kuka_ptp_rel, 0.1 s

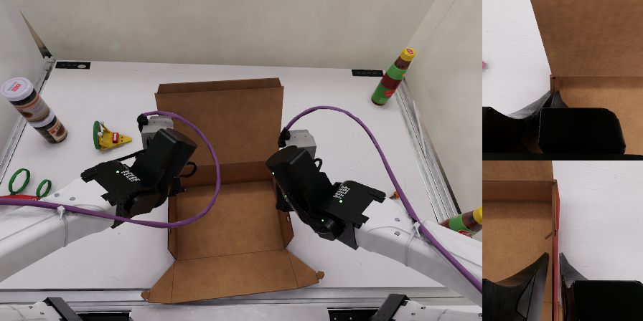R joints 44 77 49 -23 24 29, 276 -118 101, 69 8 -72, 10 -99 -1, 13. L joints -40 83 54 -26 -29 -36, 305 140 103, 69 7 -72, 10 -100 0, 5. Camera -1 5 702, 51 -4 -86, -2 -100 4

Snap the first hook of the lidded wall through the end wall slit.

R: PTP_REL {A1 -0.06, A2 0.02, A3 -0.14, A4 0.20, A5 -0.04, A6 -0.05}
R: GRIP(12.8)
L: GRIP(0.0)
